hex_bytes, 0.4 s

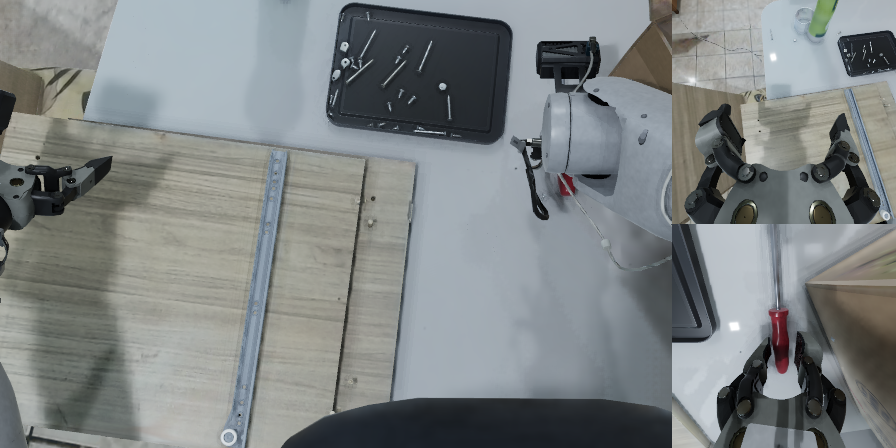R 287 982 320, 15 96 24, 99 -15 -5, 34. L -291 809 278, 26 59 76, 95 -4 -30, 121. Camera 997, 0 97 23, 100 0 0

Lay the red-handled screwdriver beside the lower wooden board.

8007FA8028018067F8EE8800800800800800800000
